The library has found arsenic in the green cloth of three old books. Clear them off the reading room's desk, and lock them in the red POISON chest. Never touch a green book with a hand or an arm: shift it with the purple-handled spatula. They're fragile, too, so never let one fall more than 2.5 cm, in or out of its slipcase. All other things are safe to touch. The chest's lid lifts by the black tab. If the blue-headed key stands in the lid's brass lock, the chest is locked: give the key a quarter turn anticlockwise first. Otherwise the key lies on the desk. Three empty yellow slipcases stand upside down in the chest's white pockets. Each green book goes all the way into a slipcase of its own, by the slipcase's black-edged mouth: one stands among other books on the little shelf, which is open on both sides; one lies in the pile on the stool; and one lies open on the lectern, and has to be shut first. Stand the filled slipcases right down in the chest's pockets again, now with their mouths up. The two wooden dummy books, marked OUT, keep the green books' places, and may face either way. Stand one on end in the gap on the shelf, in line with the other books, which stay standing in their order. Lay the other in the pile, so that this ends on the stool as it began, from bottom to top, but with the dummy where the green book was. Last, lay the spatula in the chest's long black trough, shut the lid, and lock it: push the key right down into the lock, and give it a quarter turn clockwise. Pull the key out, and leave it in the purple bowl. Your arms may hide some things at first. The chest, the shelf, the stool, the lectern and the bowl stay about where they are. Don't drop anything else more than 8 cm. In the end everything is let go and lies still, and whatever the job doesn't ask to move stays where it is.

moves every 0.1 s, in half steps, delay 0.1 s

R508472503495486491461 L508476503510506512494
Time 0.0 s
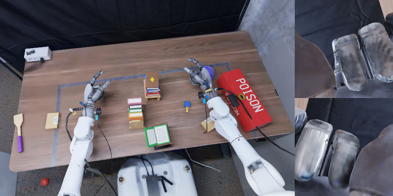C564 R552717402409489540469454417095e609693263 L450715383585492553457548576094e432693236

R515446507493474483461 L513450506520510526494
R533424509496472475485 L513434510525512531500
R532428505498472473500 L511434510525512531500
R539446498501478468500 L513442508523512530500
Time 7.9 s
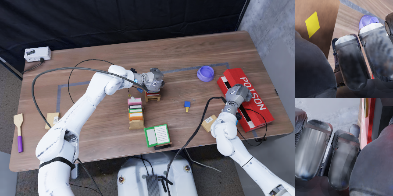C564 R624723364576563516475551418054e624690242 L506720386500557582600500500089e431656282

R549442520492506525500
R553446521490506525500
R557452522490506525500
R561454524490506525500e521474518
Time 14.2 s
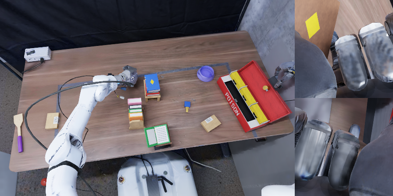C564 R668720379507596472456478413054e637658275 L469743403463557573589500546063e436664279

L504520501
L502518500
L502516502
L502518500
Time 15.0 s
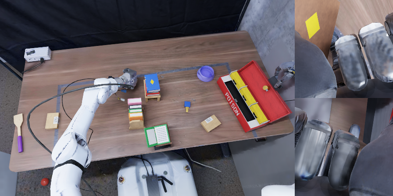C564 R668720379507596472456478413054e637658275 L469749404462558573589500546063e440665280

hold
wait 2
L502506500
L500512500
L498516500498500498490
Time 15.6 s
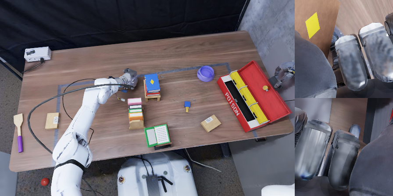C564 R668720379507596472456478413054e637658275 L469750404463557573589500546063e441665281

L498516500
L498514502500500498490
L502510502
L500500500
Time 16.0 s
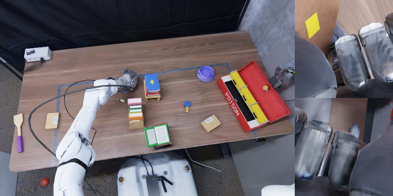C564 R668720379507596472456478413054e637658275 L469752404464558573589498546063e443665281

L500500500
hold
hold
hold
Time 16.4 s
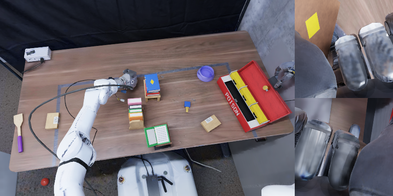C564 R668720379507596472456478413054e637658275 L469752404464558573589498546063e443665282

hold
L498502500500500500530
L498502500500500500530
L500500500500500500524
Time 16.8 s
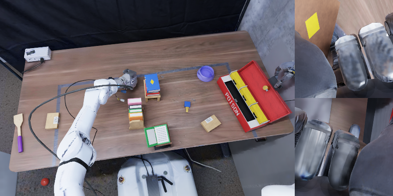C564 R668720379507596472456478413054e637658275 L469752404464558573589498546084e443665282

L502498500502500500505
hold
hold
hold
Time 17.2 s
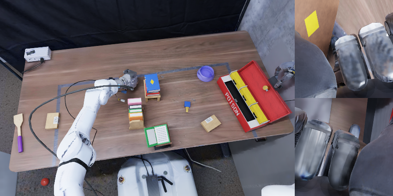C564 R668720379507596472456478413054e637658275 L469752404464558573589498546087e443665281

L498492502
L498488500
L502464498
L502444498
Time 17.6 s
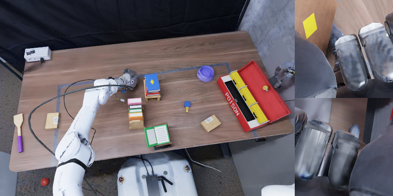C564 R668720379507596472456478413054e637658275 L469750404463558573589499546087e440665281

L509414497500502498500
L511398496500504500500
L519380493502508500500
L526374490504508501500
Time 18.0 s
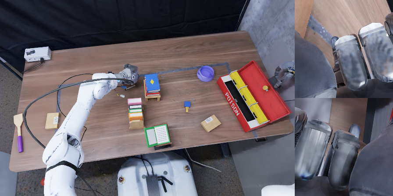C564 R668720379507596472456478413054e637658275 L473733402466559573590498544087e432661279

L535374485504510501500
L541380482504512503500
L550410480504512503500
L556438477502514500500
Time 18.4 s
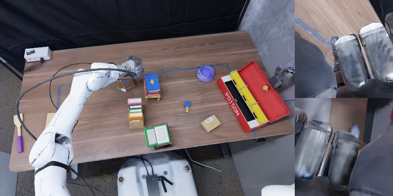C564 R668720379507596472456478413054e637658275 L479713399470558576592499538087e427656279

L555462473500514500500
L557488473502514502500
L563510472502514502500
L566526468500514502500
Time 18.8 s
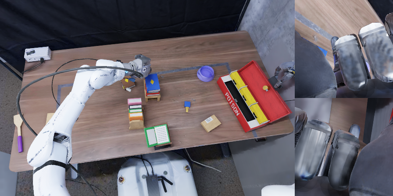C564 R668720379507596472456478413054e637658275 L491708394477557579596499529087e427655279

L547520475500510500500e504502501
L540518480500510500500e502500500
L529518484500508502500
L529518484500508502500
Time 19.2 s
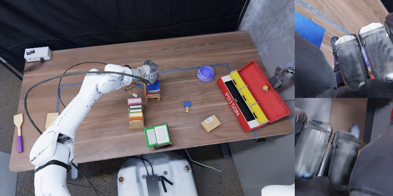C564 R668720379507596472456478413054e637658275 L498712390481557580597499523087e428656279

L531514487500506500500
L527514486500506500500
L522512489
L520510489
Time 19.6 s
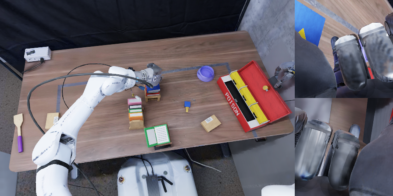C564 R668720379507596472456478413054e637658275 L503714388484557580598500520087e429657279

L520510491500504500500
L520510491
L518510491500504500500
L513506494
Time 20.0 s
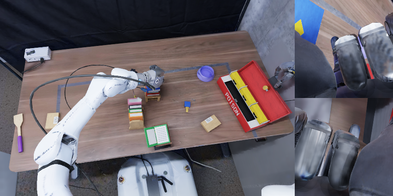C564 R668720379507596472456478413054e637658275 L505716387485557581598500518087e430658279

L509504495
L507500497
L505500497
L505502497
L505502497
L504502499
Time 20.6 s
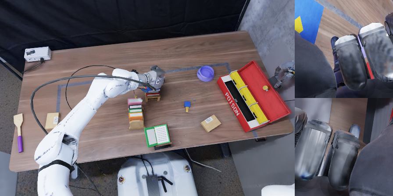C564 R668720379507596472456478413054e637658275 L506716386486557581598500517087e430658279

hold
hold
hold
hold
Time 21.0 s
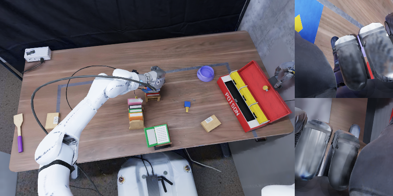C564 R668720379507596472456478413054e637658275 L506717386486557581599500517087e430658279

L500512500
L500524500
L498532498
L496528497
L498522500
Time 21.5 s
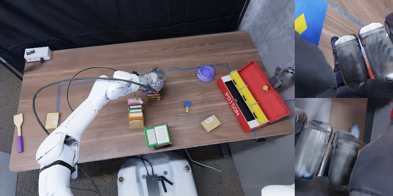C564 R668720379507596472456478413054e637658275 L507721386486557581599500517087e431659279

L498518500
L498518498
L498518500498502500500
L498518500
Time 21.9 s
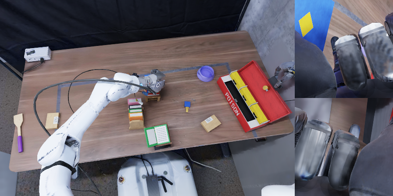C564 R668720379507596472456478413054e637658275 L507723386487557581599500516087e431660279

L496510501
hold
hold
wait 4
L500500500502500500460
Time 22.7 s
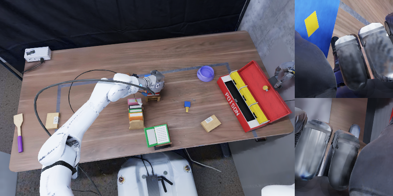C564 R668720379507596472456478413054e637658275 L506725386487558581599500516087e431661279

L500500500502500500460
L500502498500500500460
L498502500500498500460
L498492500500498500460
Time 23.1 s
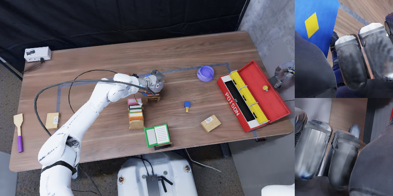C564 R668720379507596472456478413054e637658275 L506725386487557581599500516064e431661279

L498482500500500500460
L485468508500498500490
L471456517500494500490
L450462530502488500490
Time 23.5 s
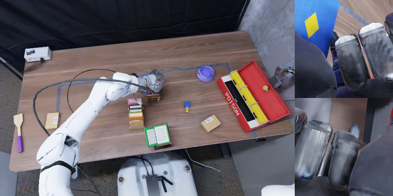C564 R668720379507596472456478413054e637658275 L504721386485558580598500518064e430659279

L437472536502484500490
L433484536502482500490
L431490535500484500490
L431496535500484498490
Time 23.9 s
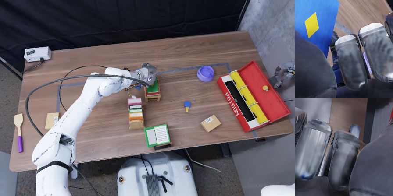C564 R668720379507596472456478413054e637658275 L494718392478558579596500527064e428657279

L427498539502482498490
L451498524502488500490
L458518521500490500490
L455534525500488500490
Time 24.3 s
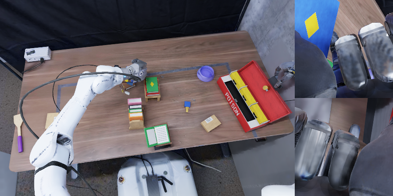C564 R668720379507596472456478413054e637658275 L483719397471557577594500535064e428657278

L445548527500486500490
L471532514500492498490
L480540509498494500490
L482552513500494500490
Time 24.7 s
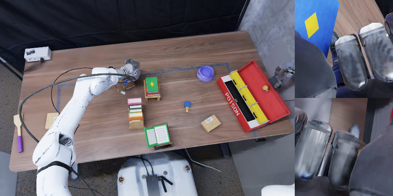C564 R668720379507596472456478413054e637658275 L474726402466557574591500542064e429659279

L475560514500494500490
L487542506
L493534503
L499530506500498498490
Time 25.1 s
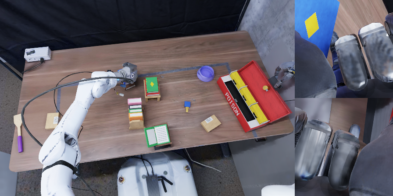C564 R668720379507596472456478413054e637658275 L470735404464557574590500545064e433661279

L497534504
L500530502
L502522502
L504518503
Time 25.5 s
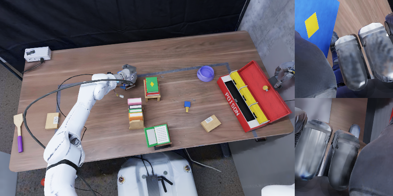C564 R668720379507596472456478413054e637658275 L469741404463558573589499545064e435662280

L504514501
L504514501
L504516501
L504514501
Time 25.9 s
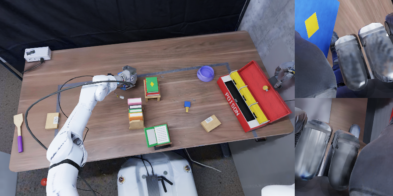C564 R668720379507596472456478413054e637658275 L469744404463558573589499545064e437663280

L504508501
hold
hold
hold
